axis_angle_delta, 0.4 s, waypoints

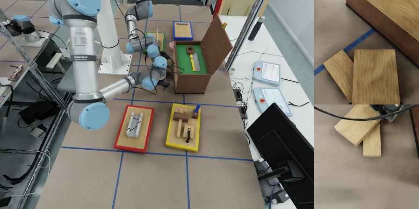R 405 -348 93, 1 20 -98, 100 -1 1, 63. L 409 -122 31, 22 27 -94, 76 -65 0, 67. Camera 415 -1131 1006, -2 57 -82, 100 5 1

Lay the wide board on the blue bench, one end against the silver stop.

right position: 0.0 0.0 0.0; gripper: 6.2
left position: -0.8 0.1 3.5; rotation: -0.96 -0.06 -0.26 0.1; gripper: 2.6
